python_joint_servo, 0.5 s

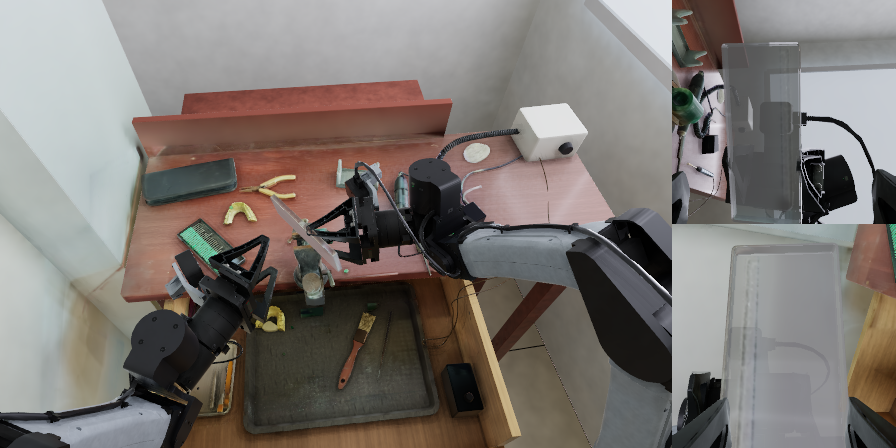R joints 25 114 64 35 -61 68, 373 31 183, 5 99 -12, 15 -13 -98, 58. L joints -25 87 17 72 13 -89, 334 114 194, 79 -61 3, -4 0 100, 90. Camera -2 50 727, 59 -7 -81, -12 -99 0
right.servo_j([0.444, 1.996, 1.122, 0.611, -1.059, 1.186])
right.gripper.move(0.058)
left.servo_j([-0.434, 1.519, 0.302, 1.251, 0.220, -1.555])
left.gripper.move(0.090)

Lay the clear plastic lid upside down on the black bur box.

right.servo_j([0.500, 1.960, 1.012, 0.831, -0.972, 1.442])
right.gripper.move(0.047)
left.servo_j([-0.493, 1.640, 0.311, 1.393, 0.129, -1.621])
left.gripper.move(0.089)
